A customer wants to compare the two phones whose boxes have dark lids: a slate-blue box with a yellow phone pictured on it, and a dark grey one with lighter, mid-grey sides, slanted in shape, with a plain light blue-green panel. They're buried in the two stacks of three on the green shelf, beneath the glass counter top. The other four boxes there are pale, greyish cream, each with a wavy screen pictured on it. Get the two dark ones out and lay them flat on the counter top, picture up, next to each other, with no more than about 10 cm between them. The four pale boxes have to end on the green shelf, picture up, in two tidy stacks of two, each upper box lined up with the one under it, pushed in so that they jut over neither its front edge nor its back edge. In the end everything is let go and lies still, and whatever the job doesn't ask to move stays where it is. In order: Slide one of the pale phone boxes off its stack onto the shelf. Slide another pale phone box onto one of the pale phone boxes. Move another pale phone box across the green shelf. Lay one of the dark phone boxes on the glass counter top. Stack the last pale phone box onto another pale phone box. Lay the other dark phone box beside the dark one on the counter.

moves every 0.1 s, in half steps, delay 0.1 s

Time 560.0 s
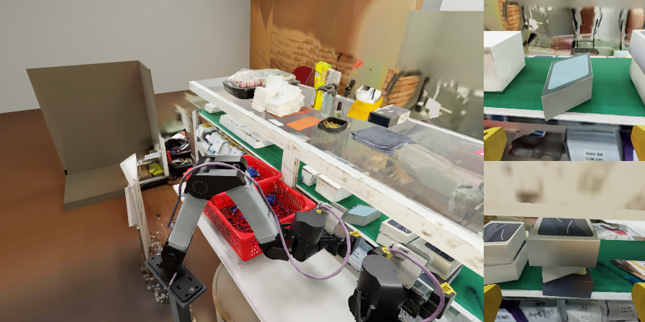C530 R597622345587504550550496413094 L574638396578510562562502422090

R498492496
R497498497
R498502499
hold
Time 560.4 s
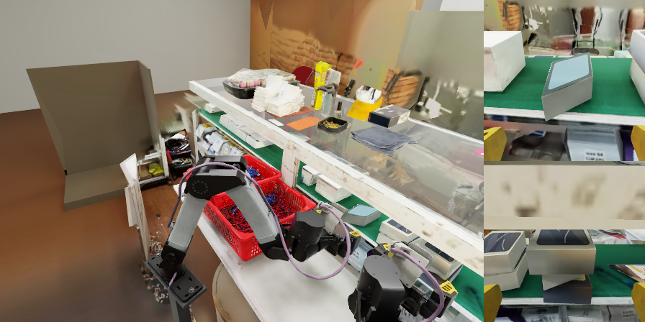C530 R597620344587501549549498413094 L574638396578510562562502422090

hold
hold
R520498514501500498500 L521504512501504496500
R539494528504500498500 L539506525502506494500
R559496545503498497500 L560508538506510490500
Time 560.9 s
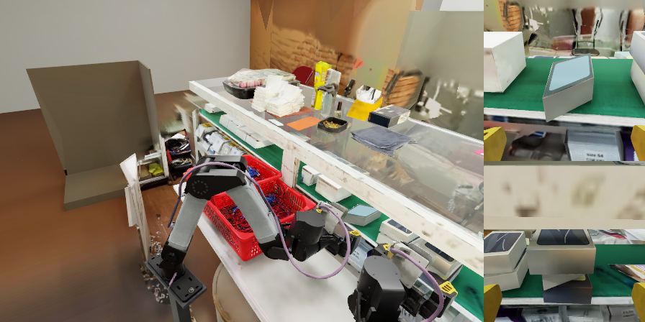C530 R598620345587501548548498413094 L574638397578509562562501422090

R563492556505496497500 L571510537508514491500
R543482552508490496500 L560506519508516491500
R529482543508488496500 L553500511508516491500
R523484535508490496500 L552496507508516491500
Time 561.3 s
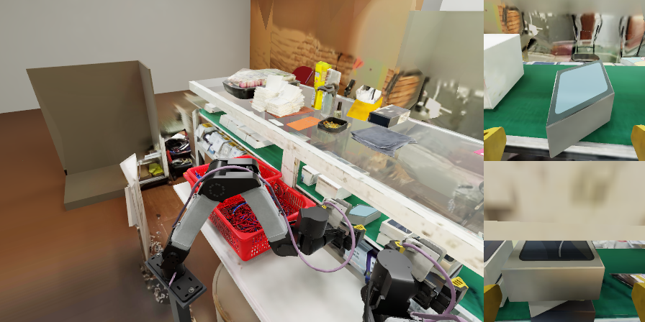C530 R607622349588501547547497412094 L581640405579505561561501421090

R523488532505492497500 L552500510508514491500
R520490530505494497500 L545504512506512492500
R515488523505494497500 L533506504505510497500
R510486519504496498500 L530504502505510497500
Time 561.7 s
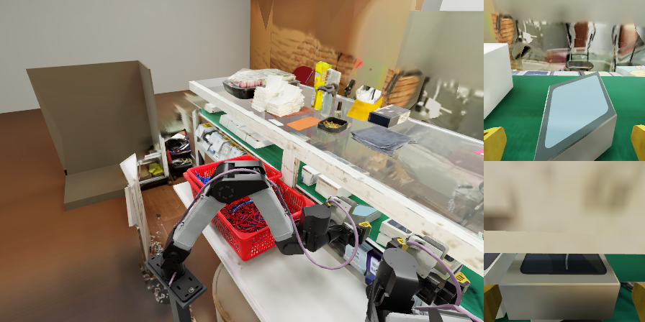C530 R609622352587500549549497413094 L587640408581500558558500419090

R507488514 L528502500505510497500
R505490512 L531504503505510497500
R505492510 L530508505505510497500
R505494510 L529508503504510498500
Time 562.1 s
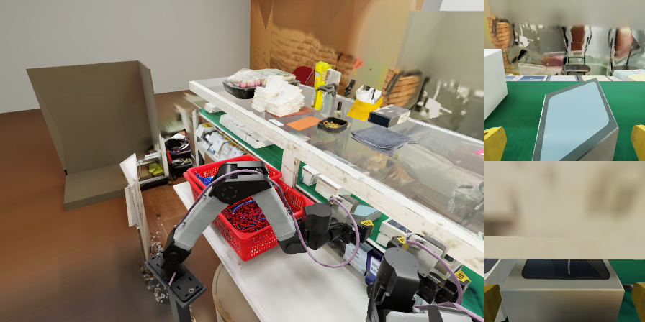C530 R609622353587499550550498413094 L589639409583498556556500417090

R505494510501498498491 L521506497504508498494
R505492510501498498491 L515502494503508500494
R505494510501498498490 L512504492503506500490
R505494510503498500495 L514504493503506500493
